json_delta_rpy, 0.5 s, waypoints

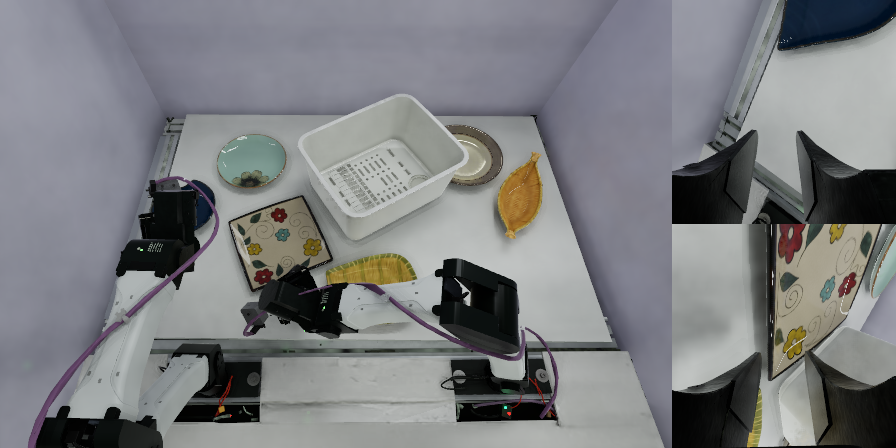R 210 130 57, 60 41 -68, 60 34 73, 37. L 229 397 167, 52 55 -65, 39 -83 -40, 34. Camera -115 46 863, 50 -1 -87, -1 -100 0

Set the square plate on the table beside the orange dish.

{"right": {"position": {"x": 14.7, "y": 21.8, "z": -24.3}, "rotation": {"roll": 15.3, "pitch": -2.1, "yaw": 6.8}}, "left": {"rotation": {"roll": 0.0, "pitch": -0.1, "yaw": 0.0}}}
